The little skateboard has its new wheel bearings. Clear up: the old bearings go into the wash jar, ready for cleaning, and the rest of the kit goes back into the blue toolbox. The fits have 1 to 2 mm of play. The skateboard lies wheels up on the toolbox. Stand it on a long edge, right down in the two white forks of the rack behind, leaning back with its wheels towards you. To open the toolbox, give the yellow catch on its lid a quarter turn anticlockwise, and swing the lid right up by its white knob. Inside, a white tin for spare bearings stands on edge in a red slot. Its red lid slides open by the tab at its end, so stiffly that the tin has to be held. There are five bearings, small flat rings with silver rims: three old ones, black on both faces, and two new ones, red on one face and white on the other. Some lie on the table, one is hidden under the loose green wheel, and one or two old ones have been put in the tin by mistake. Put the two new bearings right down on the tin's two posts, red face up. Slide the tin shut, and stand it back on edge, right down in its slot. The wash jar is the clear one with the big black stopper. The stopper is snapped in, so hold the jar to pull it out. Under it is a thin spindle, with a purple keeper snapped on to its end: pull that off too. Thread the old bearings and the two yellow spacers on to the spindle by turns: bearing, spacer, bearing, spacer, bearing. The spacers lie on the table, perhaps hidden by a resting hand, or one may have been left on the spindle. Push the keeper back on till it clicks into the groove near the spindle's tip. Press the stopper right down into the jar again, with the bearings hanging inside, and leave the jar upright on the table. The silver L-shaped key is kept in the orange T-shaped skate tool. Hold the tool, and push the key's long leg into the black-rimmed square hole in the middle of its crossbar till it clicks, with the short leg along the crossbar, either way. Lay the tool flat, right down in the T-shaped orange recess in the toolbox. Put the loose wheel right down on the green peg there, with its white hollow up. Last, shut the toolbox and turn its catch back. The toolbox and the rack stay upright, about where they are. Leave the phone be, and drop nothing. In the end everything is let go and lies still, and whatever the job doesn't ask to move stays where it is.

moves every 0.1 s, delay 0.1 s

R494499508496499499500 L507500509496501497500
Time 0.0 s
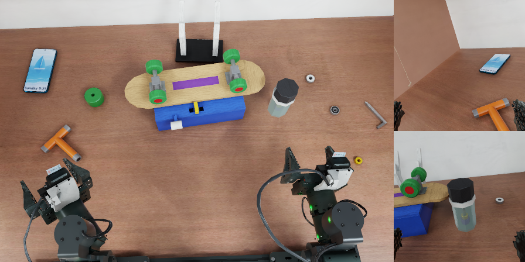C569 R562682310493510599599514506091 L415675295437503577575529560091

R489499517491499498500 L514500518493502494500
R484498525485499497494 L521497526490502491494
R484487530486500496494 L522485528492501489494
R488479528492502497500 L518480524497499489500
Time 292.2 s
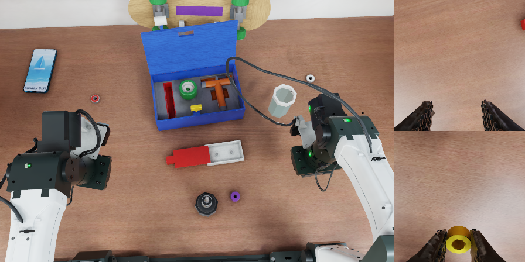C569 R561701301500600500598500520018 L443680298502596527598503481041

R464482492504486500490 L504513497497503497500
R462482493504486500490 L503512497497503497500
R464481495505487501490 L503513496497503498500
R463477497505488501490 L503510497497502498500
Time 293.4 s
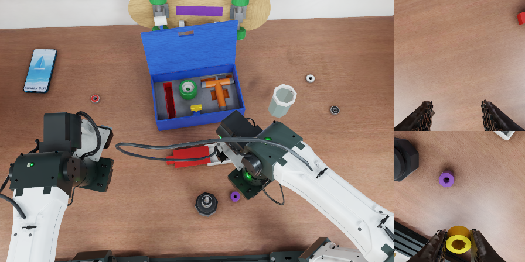C569 R526691290500600500574500568018 L444683297505597525598500478041

R460478492503486502490
R460478492502486502490
R461479492502486502490
R465483492502487502490
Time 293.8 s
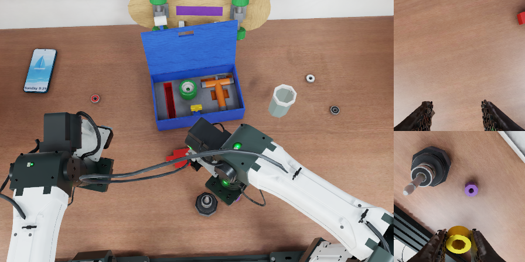C569 R514687287500600499562500578018 L444683297505597525598500478041

R470486493502488502490
R474488494502489502490
R478489495502491502490
R485493496502494502490
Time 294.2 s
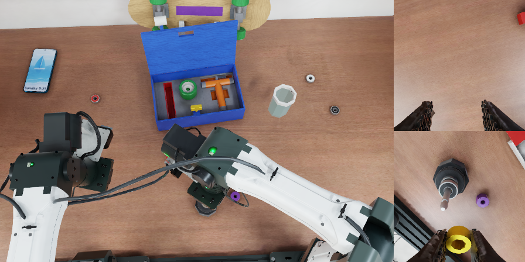C569 R507686285500600499555500584018 L444683297505597525598500478041

R490497497502496502490
R494499498502497502490
R494502498502497502490
R497504497
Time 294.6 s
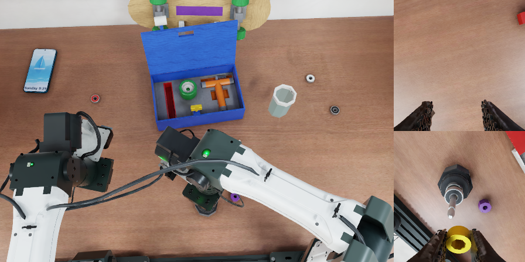C569 R505687285499600500552500585018 L444683297505597525598500478041

R498505496
R498502496
R498499496
R497497496
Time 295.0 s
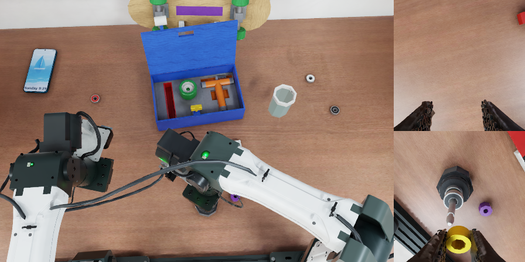C569 R505689285499600500552500585018 L444683297505597525598500478041

R497497496
R497497497
R498497497
R498497498
R499497499
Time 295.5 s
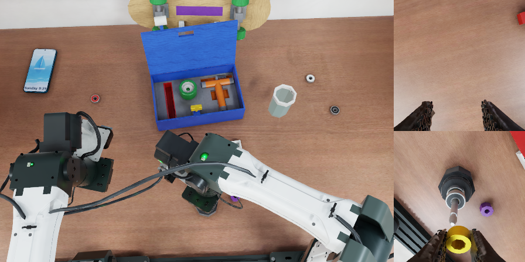C569 R504689285499600500551500586018 L444683297505597525598500478041

R499497500
R500497500
R500497500
R500497500
R500497500
R500497500
R500497500
R500498500
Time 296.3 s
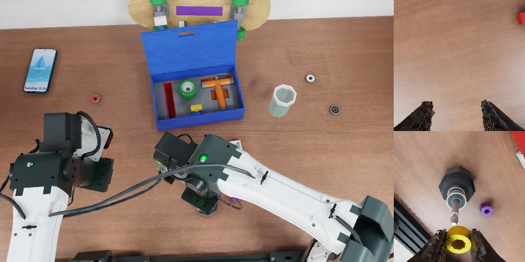C569 R504688284499600501550500586018 L444683297505597525598500478041

hold
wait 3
R500503499
R501506498
R502509496
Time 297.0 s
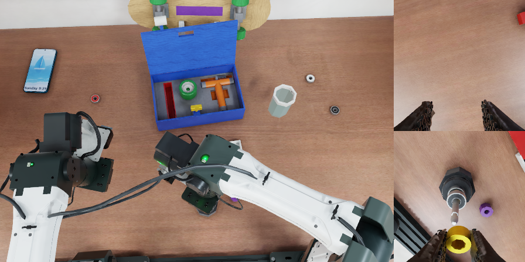C569 R504688285498600502550500586018 L444683297505597525598500478041

R503508496
R503509497
R502509497
R503511496500501500490
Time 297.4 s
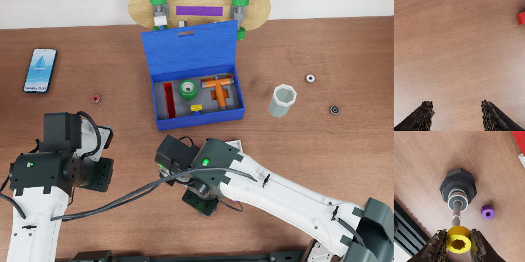C569 R504690284498600502550500587018 L444683297505597525598500478041

R503508496
R503505497
R502503498
R502503499
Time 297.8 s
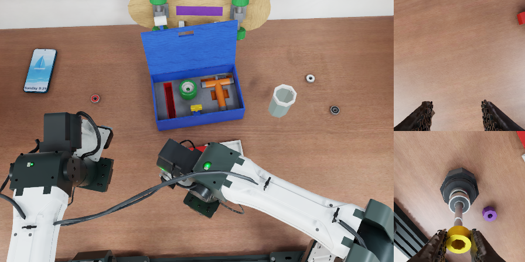C569 R505692283497600502549500587018 L444683297505597525598500478041

R502503499
R502503499
R501503499
hold
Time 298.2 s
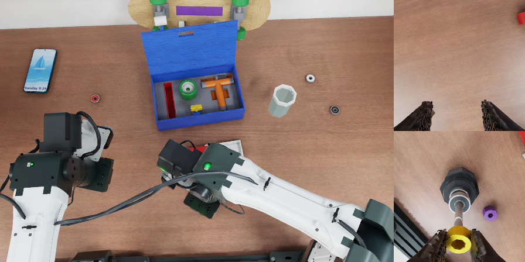C569 R505692283498600502550500587018 L444683297505597525598500478041

hold
hold
hold
R500503500
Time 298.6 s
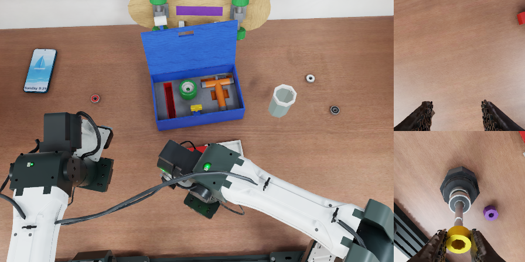C569 R505692283498600502550500586018 L444683297505597525598500478041

R501506500
R501507500
R501508500
R500508500
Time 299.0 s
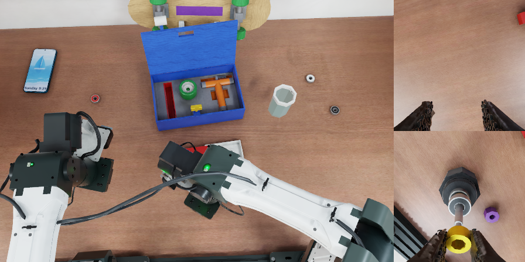C569 R505695283498600502550500586018 L444683297505597525598500478041

R501508500
R501508500
R501508500
R501508500
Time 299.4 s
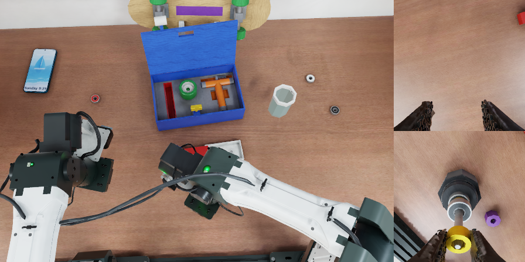C569 R505697283497600502550500586018 L444683297505597525598500478041

R501509500
R501510500
R501509500
R501510500
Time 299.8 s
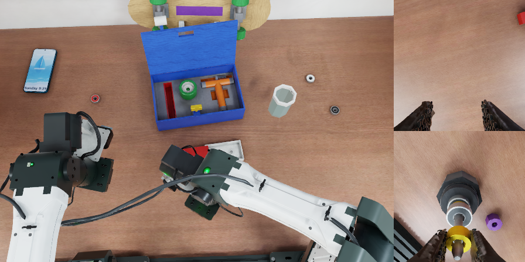C569 R505699283497600502550500586018 L444683297505597525598500478041

R501511500
R501511500
R501511500
R501512500
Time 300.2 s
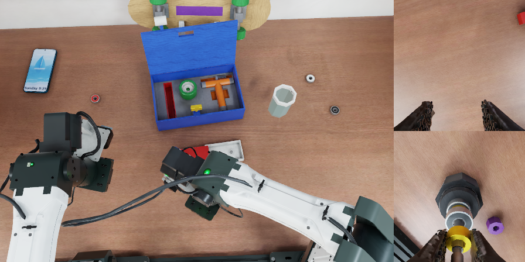C569 R505701283496600503550500586018 L444683297505597525598500478041

R501512500
R501510500
R501508500
R501508500
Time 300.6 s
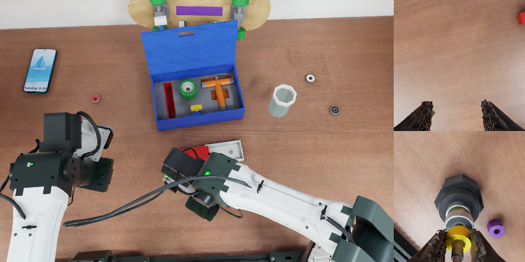C569 R505702283496600503550500586018 L444683297505597525598500478041

R501508500
R501506500
R501503500
hold
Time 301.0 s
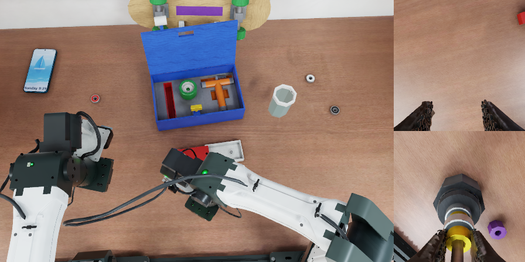C569 R505704283498600502550500586018 L444683297505597525598500478041

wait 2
R500500500500500500514
R500500500500500500513
R500500500500500500510
hold
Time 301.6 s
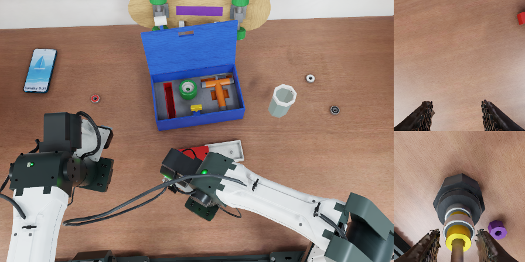C569 R505704283498600502550500586030 L444683297505597525598500478041

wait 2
R495495503501500502500
R489490506502500504500
R491477505502500504500
R493464504501500503500
R507450510501504502500
R519441518501509503500
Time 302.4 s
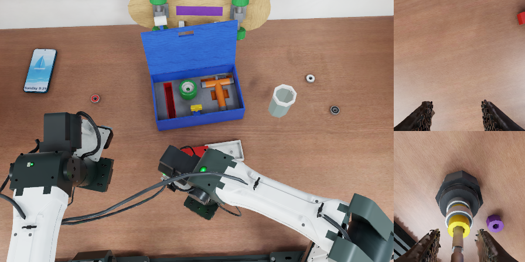C569 R506697283501600500551500586030 L444683297505597525598500478041

R526452526503512505500
R526466531504514507500
R529479529503513505500
R521485521503509504500
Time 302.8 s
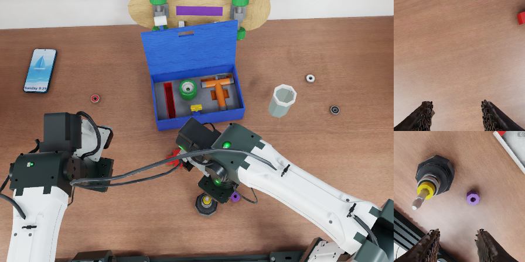C569 R516688291501600500565500576030 L444683297505597525598500478041

R522488519503508504506
R527490520503510504506
R535494524502512503500
R527496516501509502500
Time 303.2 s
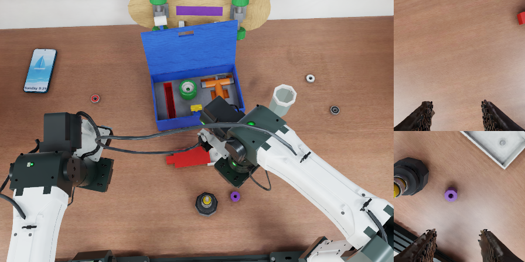C569 R525687299500600501574500567035 L444683297505597525598500478041

R525497516501508503500
R528498519502510503500
R533499523502512503500
R524498516502508502500
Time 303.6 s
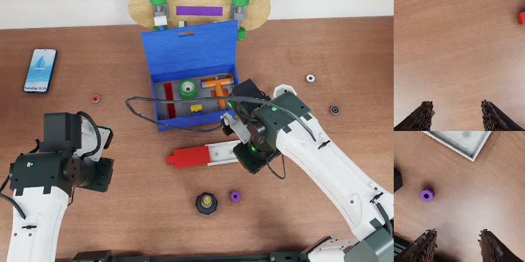C569 R535688306500600501583499556035 L444683297505597525598500478041

R524498516501508502505
R527500519501510502505
R533501525501513502500
R523500520501509502500
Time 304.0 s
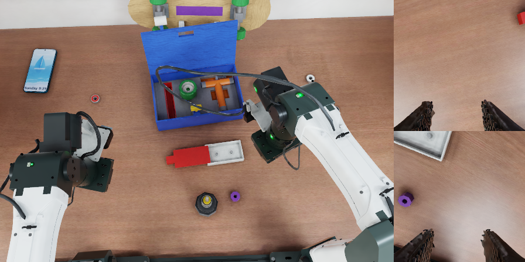C569 R545689311500600501590499544040 L444683297505597525598500478041

R522498522501508502500
R525496526503509502500
R531497531503512502500
R522496524503509502500
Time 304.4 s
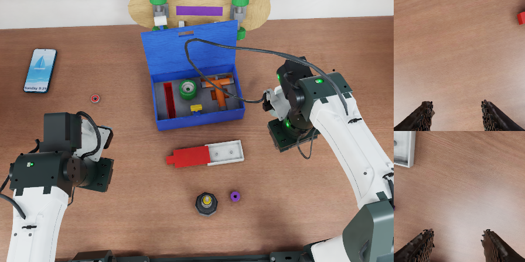C569 R555691317501600499594500533040 L444683297505597525598500478041

R522496525503509502505
R525497528503510502505
R532498532503513502500
R524498525503510502500
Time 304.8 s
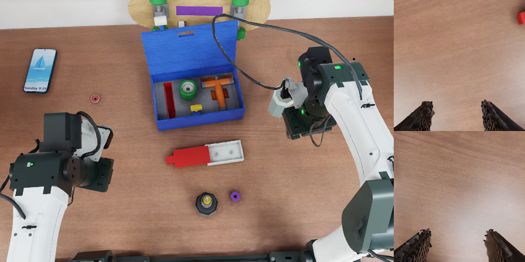C569 R564693324501600499598500520044 L444683297505597525598500478041

R524498525504510502500
R526498528504511501500
R533500532504514501500
R525499524503511501500
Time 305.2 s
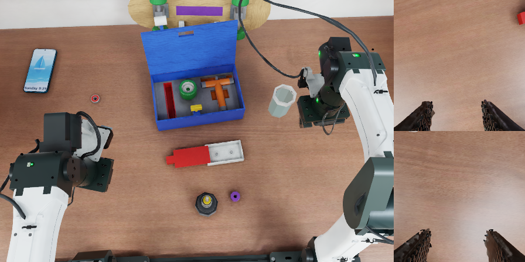C569 R573695331501600499600499509044 L444683297505597525598500478041

R525500524503512501505
R527499527504513501505
R534502530503515501500
R526501523503512501500
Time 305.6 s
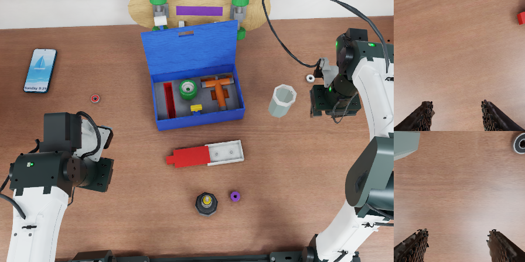C569 R582697338501600500600499497049 L444683297505597525598500478041

R525502522502512501500
R527503524503513501500
R532506527503515501500
R526505520502513501500
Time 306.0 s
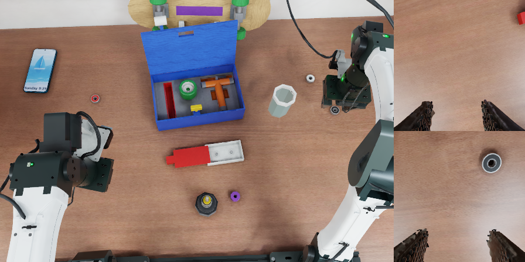C569 R591701345501600500599499484049 L444683297505597525598500478041

R520506517502511501500
R516506516502509501500
R515507514502508501500
R514508511502507501500
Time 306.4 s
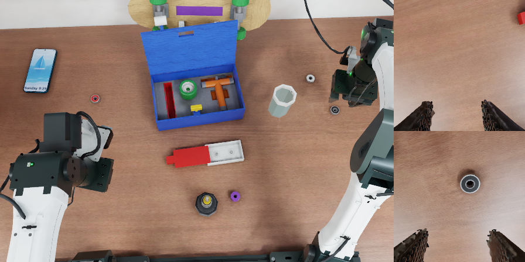C569 R597705349501600499597499476049 L444683297505597525598500478041

R509502508502505501500
R507501509503504501500
R505501509504503500500
R504504508504503500500
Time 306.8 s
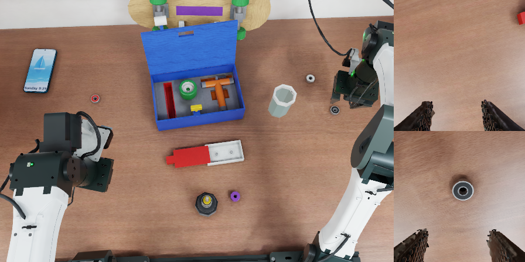C569 R598707351501600499596499474049 L444683297505597525598500478041

R503506504502502501500
R502509500
R502510499
R502510499
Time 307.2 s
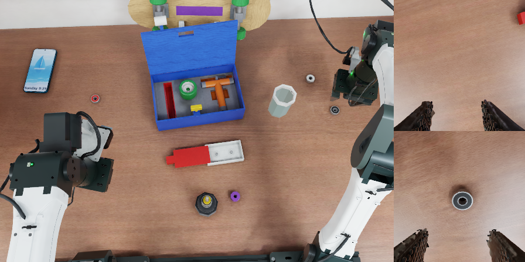C569 R599709352502600502596499473049 L444683297505597525598500478041

R501508498
R502505499
R502504499
R502503499
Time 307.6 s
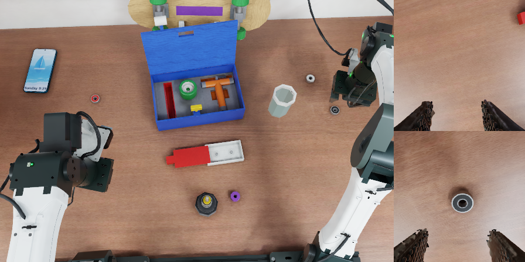C569 R599710352502600501596499473049 L444683297505597525598500478041

R502503499
R501503499
R500502500
hold
hold
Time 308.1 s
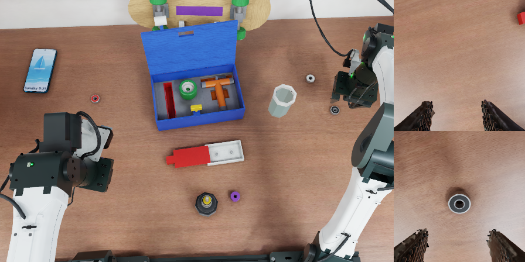C569 R600711352501600501596499472049 L444683297505597525598500478041

hold
hold
R501507499
R501514499
R501520497
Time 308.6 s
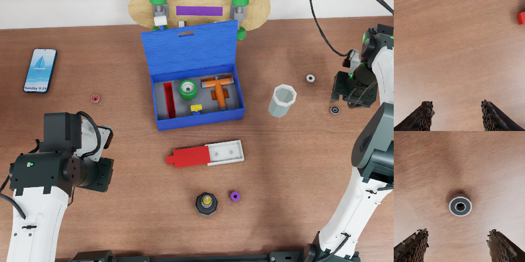C569 R600713352501600502596500472049 L444683297505597525598500478041

R500520497
R500514497
R500512498
R500510500
